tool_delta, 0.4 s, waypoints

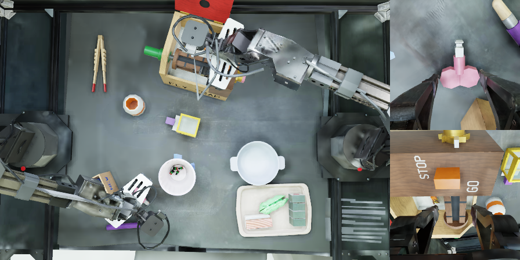R 31 730 216, -41 90 13, -30 0 -95, 46. L -171 889 -137, 6 100 -5, -62 0 -78, 53. Camera 910, 0 100 6, 100 0 0

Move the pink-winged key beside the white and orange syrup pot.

R500500500500500500501 L508500444500502500487
